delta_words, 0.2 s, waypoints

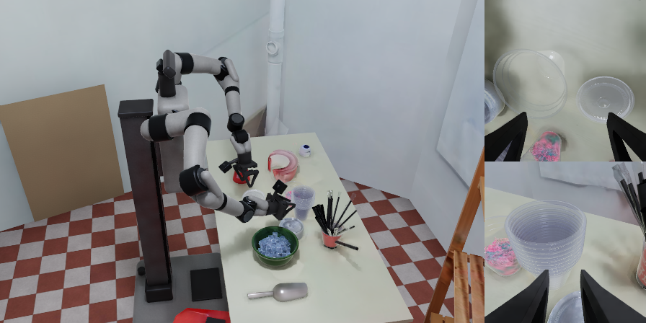R 190 1158 1397, 79 29 53, 56 0 -83, 27. L 18 1146 1527, 8 98 -19, -43 20 88, 70. Camera 1285, 0 56 83, 100 0 0

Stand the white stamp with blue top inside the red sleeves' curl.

R right 0 close 1 L right 20 away 2 tipnear 3 ccw 5 tipleft 1 open 2
